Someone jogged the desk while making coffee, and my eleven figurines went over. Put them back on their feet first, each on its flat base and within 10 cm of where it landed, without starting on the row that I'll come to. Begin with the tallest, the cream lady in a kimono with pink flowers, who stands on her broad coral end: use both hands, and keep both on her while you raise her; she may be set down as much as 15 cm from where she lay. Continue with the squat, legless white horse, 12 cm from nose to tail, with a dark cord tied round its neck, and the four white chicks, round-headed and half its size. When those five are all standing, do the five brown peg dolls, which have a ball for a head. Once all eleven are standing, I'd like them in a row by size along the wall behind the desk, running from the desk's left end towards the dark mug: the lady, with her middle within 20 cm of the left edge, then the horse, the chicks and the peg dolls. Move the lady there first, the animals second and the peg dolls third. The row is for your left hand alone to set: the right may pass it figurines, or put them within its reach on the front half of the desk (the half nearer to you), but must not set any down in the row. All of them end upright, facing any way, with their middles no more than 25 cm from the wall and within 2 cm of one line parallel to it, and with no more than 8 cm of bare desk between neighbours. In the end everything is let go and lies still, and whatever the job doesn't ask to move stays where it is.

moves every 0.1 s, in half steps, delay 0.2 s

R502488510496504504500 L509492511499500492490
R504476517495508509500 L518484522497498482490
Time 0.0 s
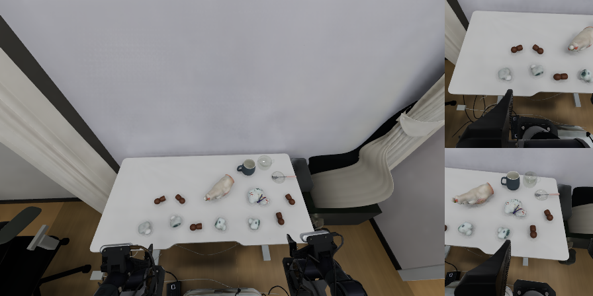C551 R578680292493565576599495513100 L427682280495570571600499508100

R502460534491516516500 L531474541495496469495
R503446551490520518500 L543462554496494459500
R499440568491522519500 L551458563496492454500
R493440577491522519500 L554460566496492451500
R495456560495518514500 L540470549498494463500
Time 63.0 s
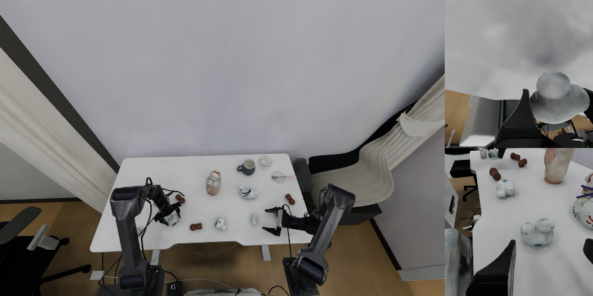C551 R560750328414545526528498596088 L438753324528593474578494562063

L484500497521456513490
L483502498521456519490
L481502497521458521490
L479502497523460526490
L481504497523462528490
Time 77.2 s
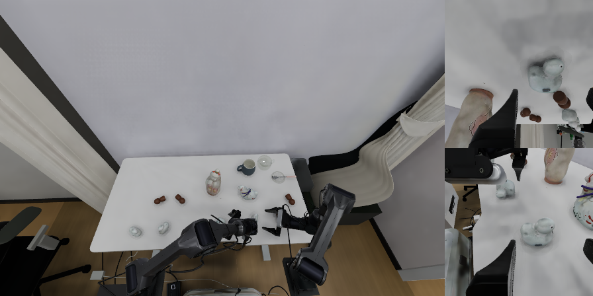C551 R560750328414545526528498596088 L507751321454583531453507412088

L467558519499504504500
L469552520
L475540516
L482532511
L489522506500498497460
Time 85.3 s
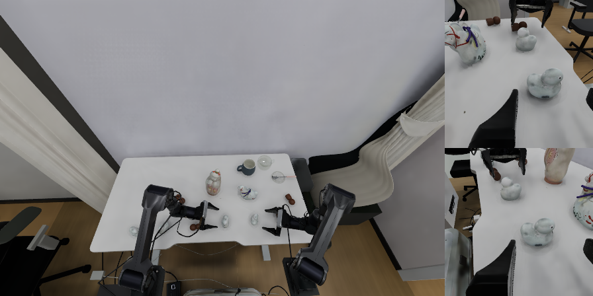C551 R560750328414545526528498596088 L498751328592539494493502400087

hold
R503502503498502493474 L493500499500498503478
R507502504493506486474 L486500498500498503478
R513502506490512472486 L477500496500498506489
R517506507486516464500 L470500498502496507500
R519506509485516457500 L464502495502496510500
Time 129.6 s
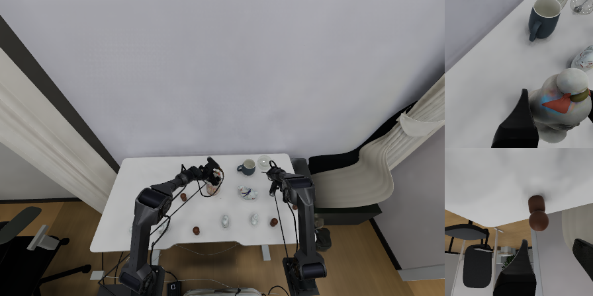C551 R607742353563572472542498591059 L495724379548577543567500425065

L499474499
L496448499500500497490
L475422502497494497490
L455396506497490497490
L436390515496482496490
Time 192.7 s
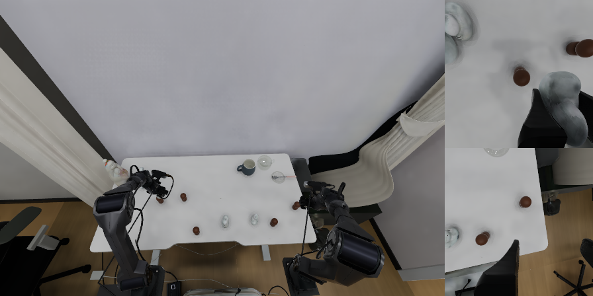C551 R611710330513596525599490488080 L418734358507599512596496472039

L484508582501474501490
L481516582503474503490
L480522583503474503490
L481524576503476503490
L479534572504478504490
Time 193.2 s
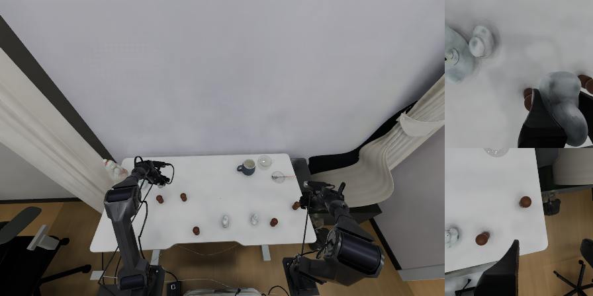C551 R611710330513596525599490488080 L415737374504599513599497489039

L476544569504480504490
L478544561504484504490
L478554552504486504490
L476562545504490504490
L479546532503492503490
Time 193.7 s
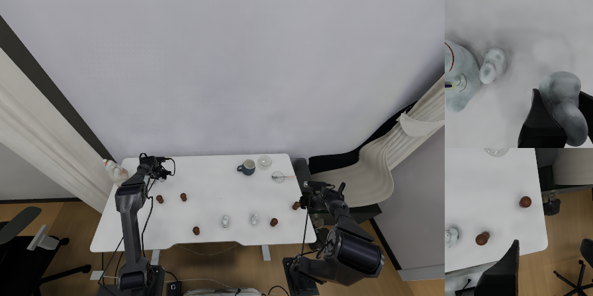C551 R611710330513596525599490488080 L412746386501599515600499501039

L479546524503496503490
L477548523504496504490
L476546521506498502490
L474546520506498502490
L476532521507498504490
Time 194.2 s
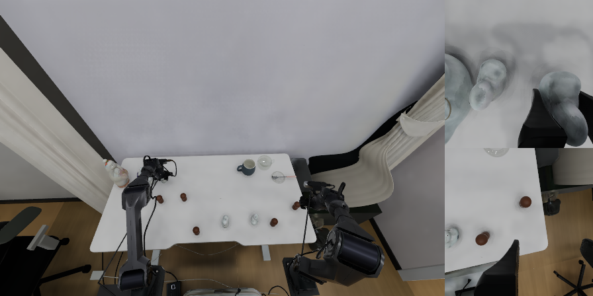C551 R611710330513596525599490488080 L411758389501599514600499503039

L479522524509498502490
L483508522509498502490
L484500521507498504490
L484496518507498504519
L487496515507498504519
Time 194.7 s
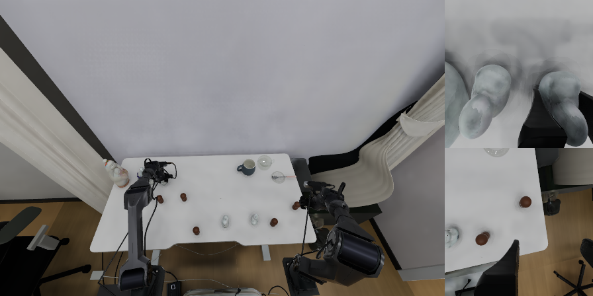C551 R611710330513596525599490488080 L409763390500599514600499504040

L488496513506500502516
L488496513506500502500
L488498511
L491500508
L495502503
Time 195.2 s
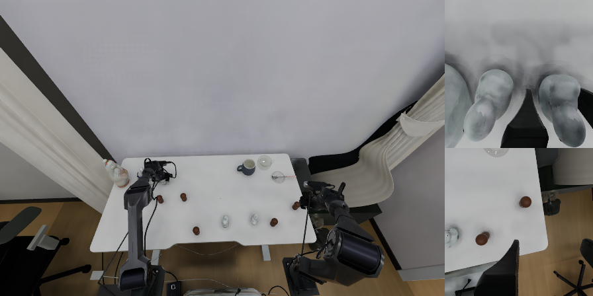C551 R611710330513596525599490488080 L408763391500599516600500504056

L500486497
L502468494
L502442489
L501418487
L502414486
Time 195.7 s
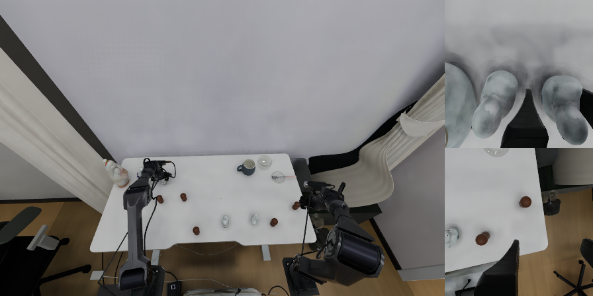C551 R611710330513596525599490488080 L407760391499599517600500504056

L502422483
L503452481
L503478481
L503494484
L502498486
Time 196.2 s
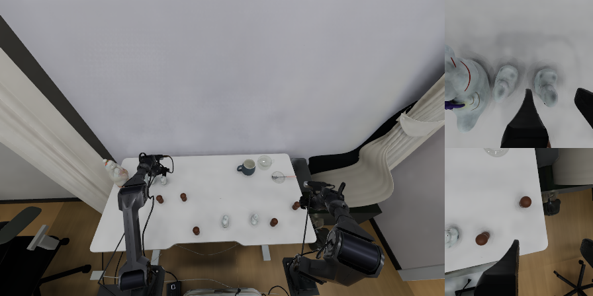C551 R611710330513596525599490488080 L407747391499598519600500504056

L503496487
L501496490
L501496496
hold
hold
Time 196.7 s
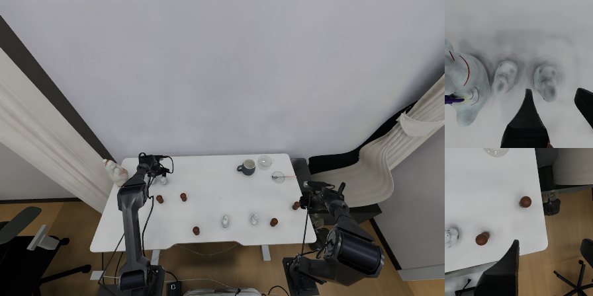C551 R611710330513596525599490488080 L407746389499599517600500504056

hold
hold
hold
L511484494499504501534
L522468487496506502534
L542464473490516502520
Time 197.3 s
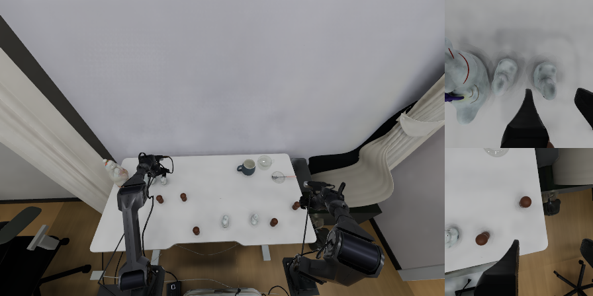C551 R611710330513596525599490488080 L407745389499599517600500504079

L564468463487524502500
L567480463487524502500
L573490460486526504500
L574494459485528505500
L568496459486528504500
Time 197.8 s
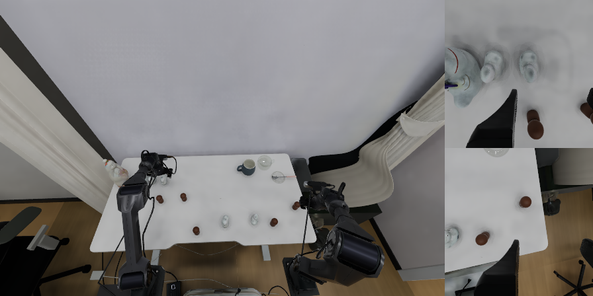C551 R611710330513596525599490488080 L416739384499599511600502492090

L572496457486530504500
L575498454485532505500
L570500457488530505500
L574502456488532505500
L575502454488532505500
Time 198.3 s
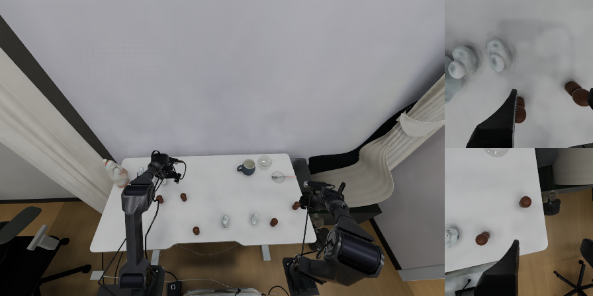C551 R611710330513596525599490488080 L431737375497600501595503470090

L568502459488530505500
L570502457489532506500
L572504454489534506500
L564504458489532506500
L568504456489534506500
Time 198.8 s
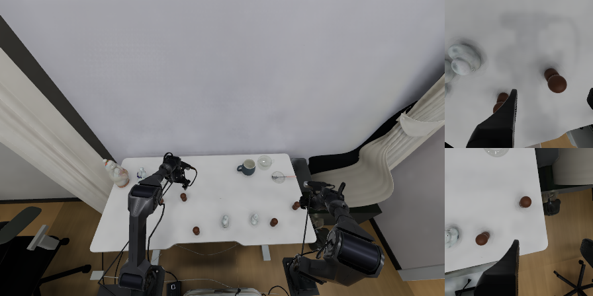C551 R611710330513596525599490488080 L443737367494600496588503452090

L571504453489534506500
L561504458492530506500
L565506456492532506500
L568506453492536506500
L560506459492532506500
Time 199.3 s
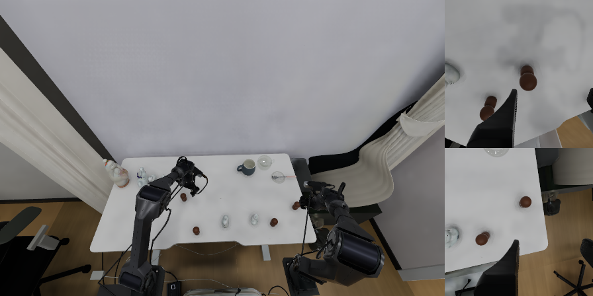C551 R611710330513596525599490488080 L456737360489599492575503434090

L563504456492534506500
L567504455493536507500
L557506460495530506500
L561508458495532506500
L565508454493536507500
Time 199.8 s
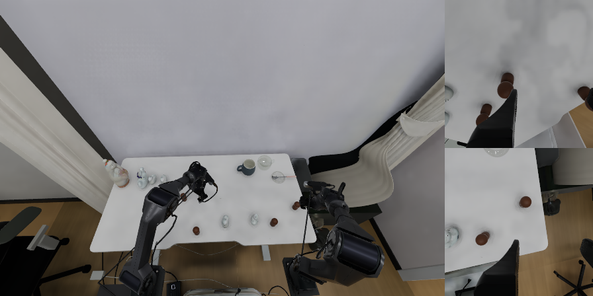C551 R611710330513596525599490488080 L471737352483598492556503417090

L556508458493532507500
L561510455495534506500
L564512455496536507500
L556514461496532507500
L561516458496534507500
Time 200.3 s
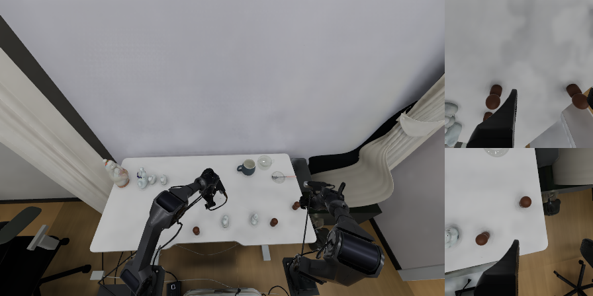C551 R611710330513596525599490488080 L483737344479598495536503407090

L565516456496534507500
L557514462498530506500
L563516459499532507500
L567518458499536507500
L561518461499532507500
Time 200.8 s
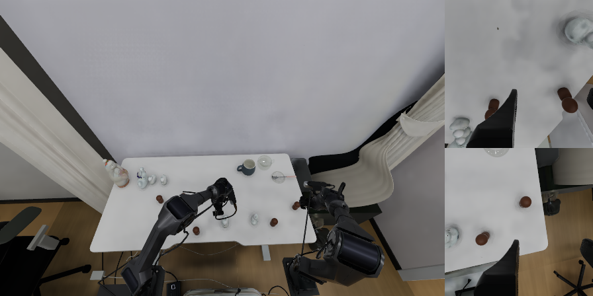C551 R611710330513596525599490488080 L495738337475597500514503401090

L560522459500532506500
L554522463500528506500
L550522467500526506500
L544522472499522504500
L527518479499516504500
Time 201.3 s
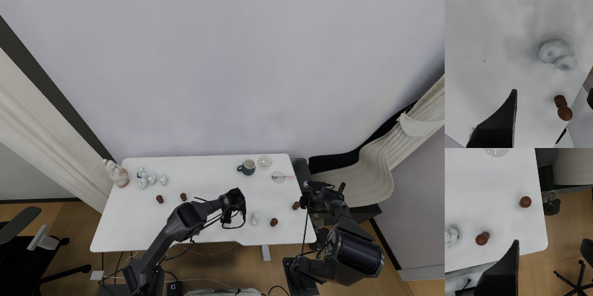C551 R611710330513596525599490488080 L507741330473596506494504400090

L519520485499512504500
L515522486498510506500
L513524488498508506500
L512524487498508506500
L512524487499508504500
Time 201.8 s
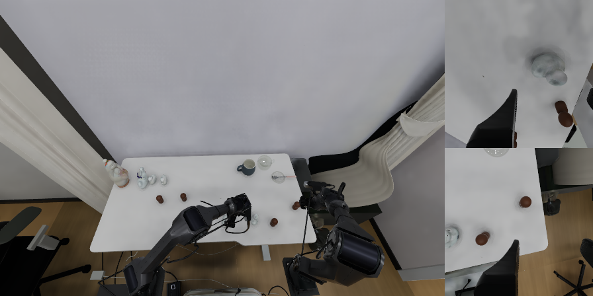C551 R611710330513596525599490488080 L510743328472596507488504401090

L512522487499508504500
L512522487499508504500
L512520489499506504500
L508516491
L504512493
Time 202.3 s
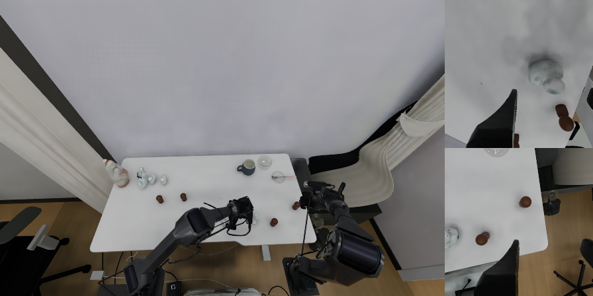C551 R611710330513596525599490488080 L512746327471595508484503401090

L501510493
L500508494
L501508496
L501508496
L501504496
hold
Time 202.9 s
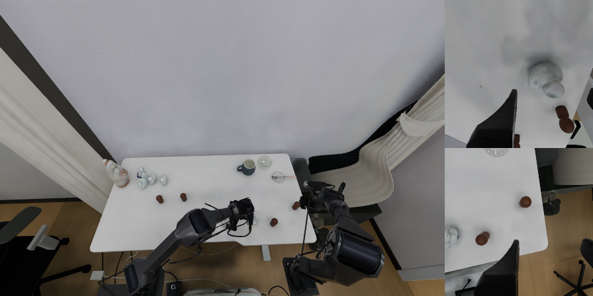C551 R611710330513596525599490488080 L512747326470595508483503401090

hold
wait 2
L493520502499500501500
L485542502498500506500
L480558504496500507500
L479566508
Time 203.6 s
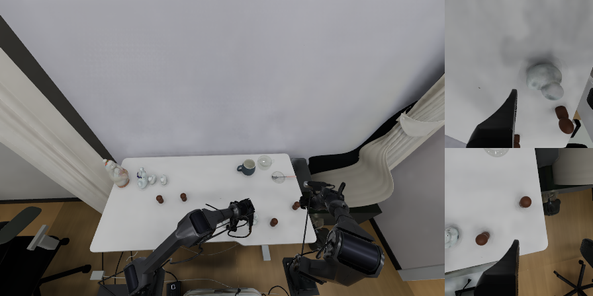C551 R611710330513596525599490488080 L511751325467594507482501402090

L482558511
L487550515
L488540511
L488532508
L490522505500498497460
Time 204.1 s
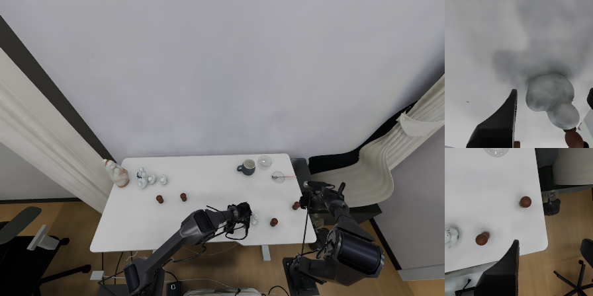C551 R611710330513596525599490488080 L508760326466594506481500402090

L493512505500498497460
L496508504501498499460
L497508503501498499460
L496508502501498499460
L495506503500498500460
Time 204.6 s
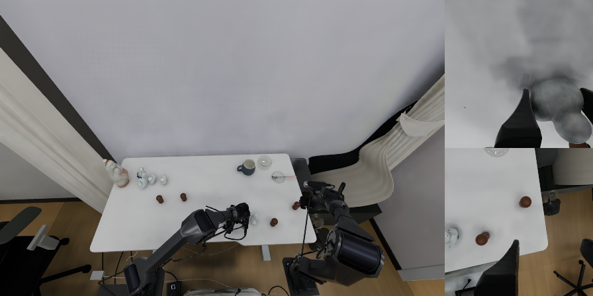C551 R611710330513596525599490488080 L508762326466594506481500402063

L496482502501498499490
L497456500
L492424506501500496490
L488394513502502494490
L489414512
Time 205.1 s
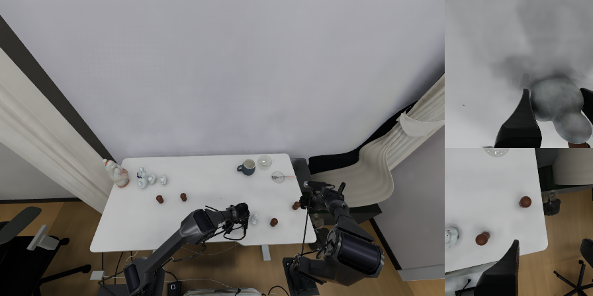C551 R611710330513596525599490488080 L507759326466594507481500402063

L493448505
L496478499
L496488496
L498486496
L498486496
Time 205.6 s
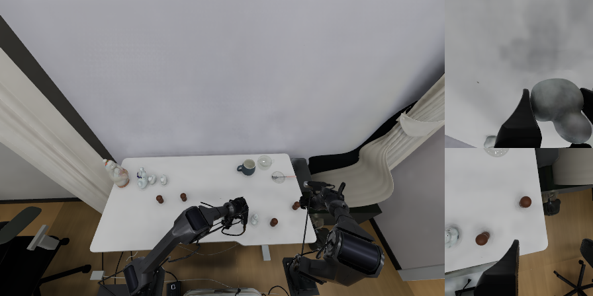C551 R611710330513596525599490488080 L506749328469595508481502402063

L500488497
L501492499
L501496499
hold
hold
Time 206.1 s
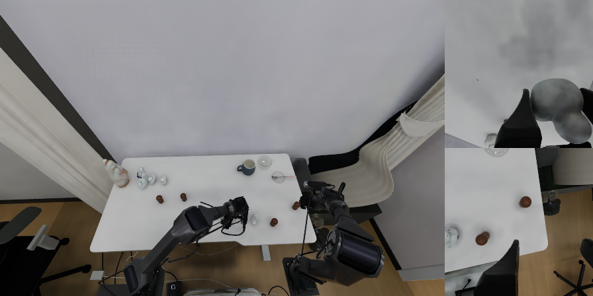C551 R611710330513596525599490488080 L505748328468594508481501402063

L480470517
L457442531499502499490
L440438543496502499490
L432448552
L438466546496502502490
L437478544496504502490
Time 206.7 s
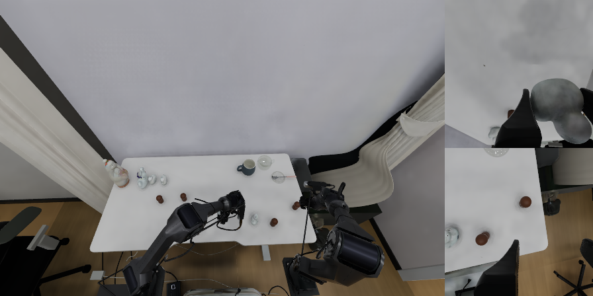C551 R611710330513596525599490488080 L498738334469595507480501402063

L434482548496504502490
L439486545
L435490549497502503490
L431492554
L434494551497504503490
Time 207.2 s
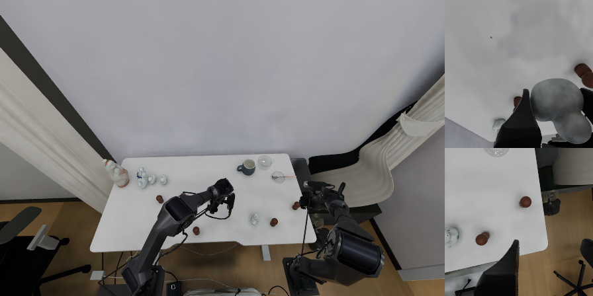C551 R611710330513596525599490488080 L485734344469595503479497402063

L431494554
L431494557
L438494555500504500490
L439494560
L436496563
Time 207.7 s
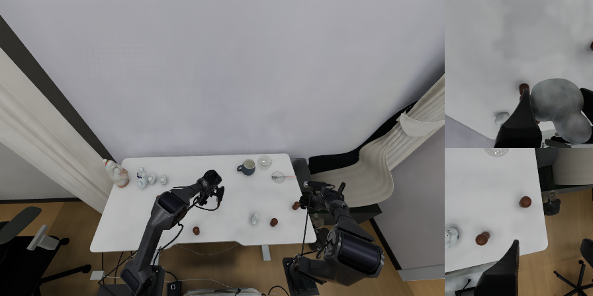C551 R611710330513596525599490488080 L471734353468595501478493403063

L438498558
L436504558501504501490
L433508558501506501490
L437508556501506501490
L434510556503506503490
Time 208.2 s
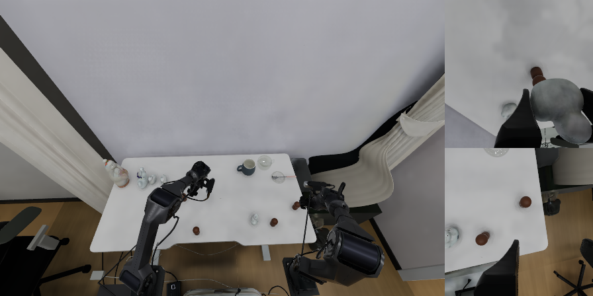C551 R611710330513596525599490488080 L459732363469595501476494403063

L431512559503506503490
L437512556504506501490
L434516559504506501490
L433518561506508502490
L438520558506508502490
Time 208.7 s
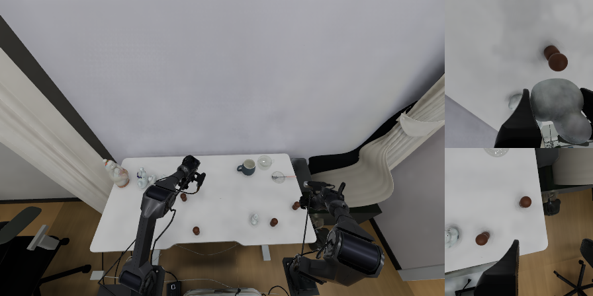C551 R611710330513596525599490488080 L446734373469595502474494404063

L437526559506508502490
L434530562509508502490
L440532559509508502490
L440540556509508502490
L441548557509508502490
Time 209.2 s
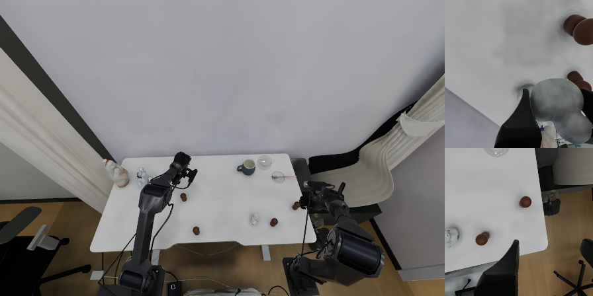C551 R611710330513596525599490488080 L433739382468595505470495405063

L452546551507506504490
L456556547506506502490
L459566544506504502490
L467570537507504501490
L473572530507504501490
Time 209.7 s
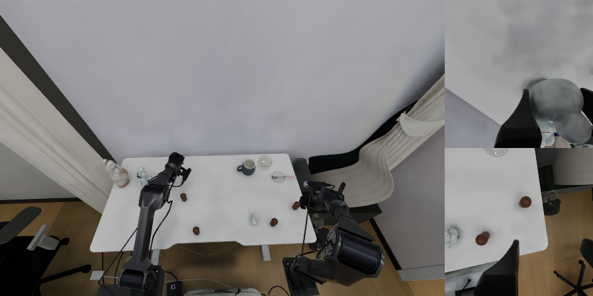C551 R611710330513596525599490488080 L424749390468594507468496405063

L479562524507504501490
L483552525507502501490
L487538521507502501490
L488528519507502501490
L491516516507502501490
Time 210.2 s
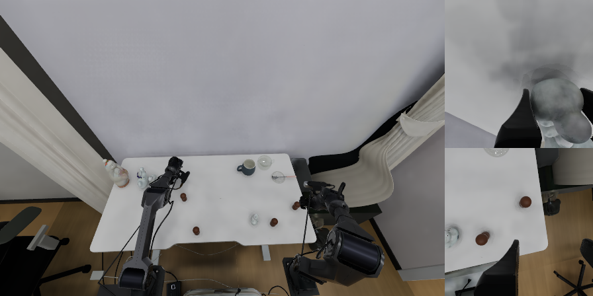C551 R611710330513596525599490488080 L422760392468594508467497406063

L492510515507502501490
L494506513504502501517
L495506512504502501517
L494506510504500501515
L494506510
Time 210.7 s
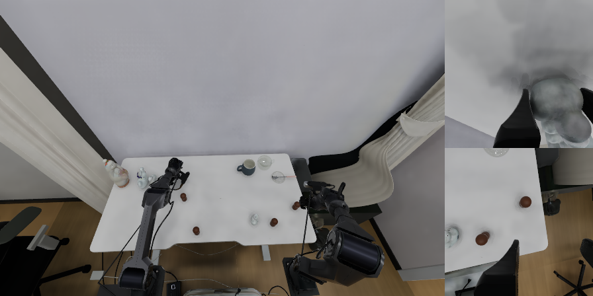C551 R611710330513596525599490488080 L421761393468594510467499406078

L495506506
L498504506
L499502504
L506486500
L508468497
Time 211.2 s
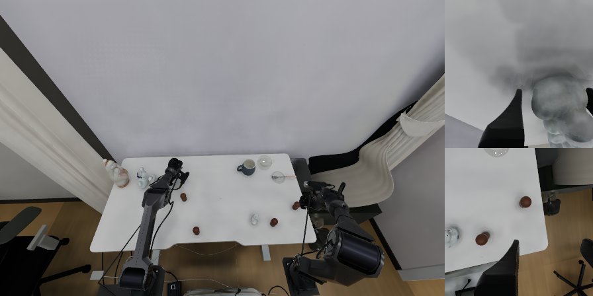C551 R611710330513596525599490488080 L421762394467594511466499406078

L515444492
L519422490
L525416490
L528422487
L522450485
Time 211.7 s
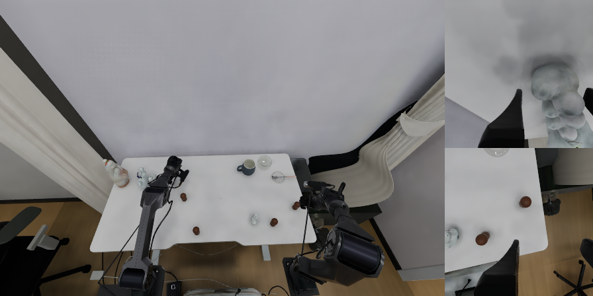C551 R611710330513596525599490488080 L422751394468594514466502406078

L513476485
L510492485
L508498485493498499500
L509498487
L509498487
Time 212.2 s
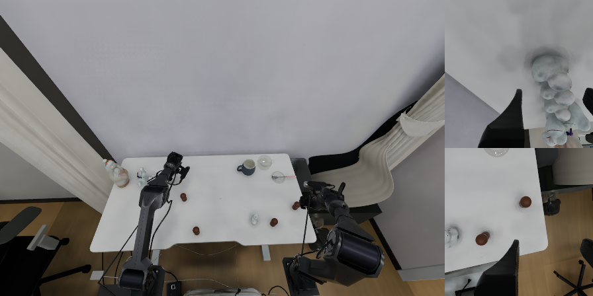C551 R611710330513596525599490488080 L423746394467593514466502406078

L508496494
L508496497
L506496500
L501496501
L500496503
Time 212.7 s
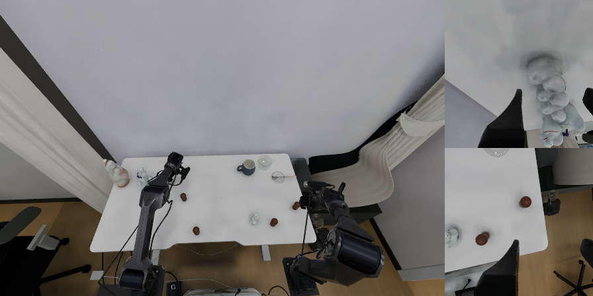C551 R611710330513596525599490488080 L424747392467594511467499406078

L500496503
L500496503
hold
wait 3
L521502500503502497511
L544502499504502493511
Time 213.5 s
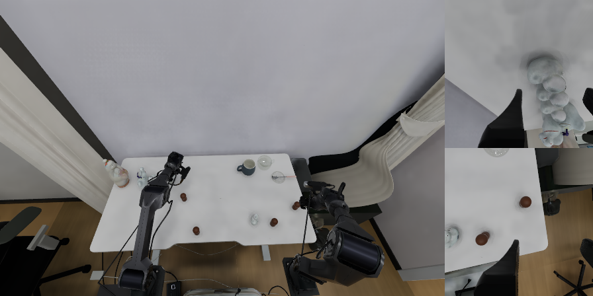C551 R611710330513596525599490488080 L424746392467594511467499406078

L571504496502502489506
L587508492502502486500
L582510492502502486500
L580508491502502486500
L582508489502502486500
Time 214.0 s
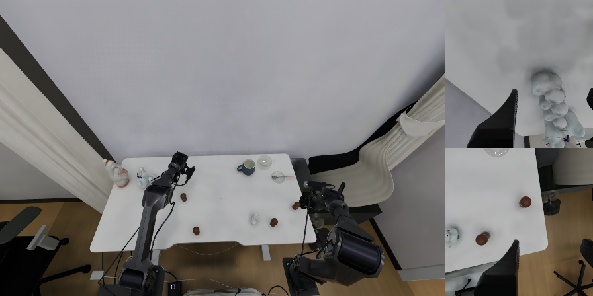C551 R611710330513596525599490488080 L438746391474596512465502406089

L579510490502500486500
L584508486502500486500
L587508483502500486500
L580508482502500486500
L581506481500500484500
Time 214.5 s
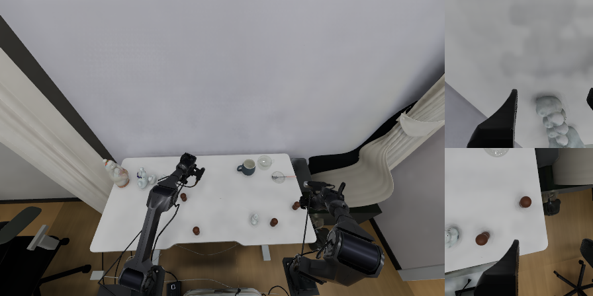C551 R611710330513596525599490488080 L452746389482598512464505407089

L582506479500500484500
L577506480499500486500
L581506475499500486500
L583506472499500486500
L576504474499498486500
